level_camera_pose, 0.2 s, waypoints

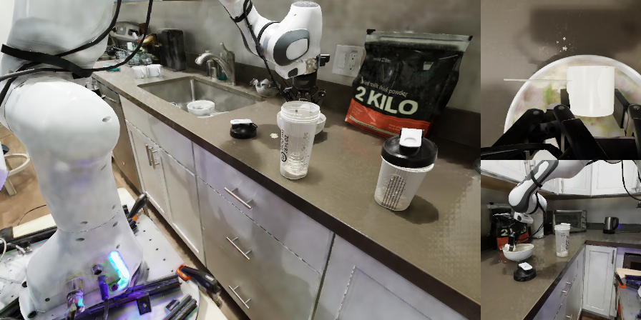R 223 317 864, 16 95 26, 91 -4 -41, 45. Camera 387, 0 51 86, 100 1 0
R556579466516595526591496459045

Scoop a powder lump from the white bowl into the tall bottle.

R556580469515595529590498457004
